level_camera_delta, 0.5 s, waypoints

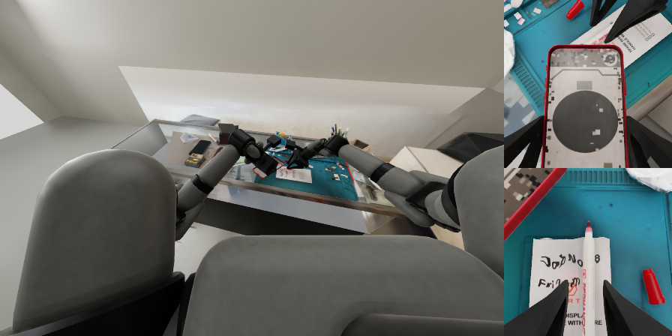R 189 501 509, -57 81 12, 22 1 98, 31. L 72 442 445, 45 81 38, 64 -1 -77, 70. Base. Camera 544, 0 71 70, 100 0 0

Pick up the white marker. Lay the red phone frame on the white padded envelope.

R501521502501500500501 L500500500500500500486 B500500500
